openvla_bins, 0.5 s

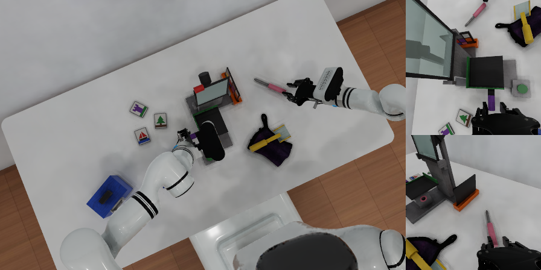R 276 -145 1066, -61 -21 77, 44 -89 11, 27. L -39 13 990, 5 -22 97, 39 90 18, 30. Camera 1087, 1 -12 -99

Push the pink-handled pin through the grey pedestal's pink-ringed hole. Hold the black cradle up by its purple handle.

129 128 128 128 128 128 113 128 127 131 123 128 128 128
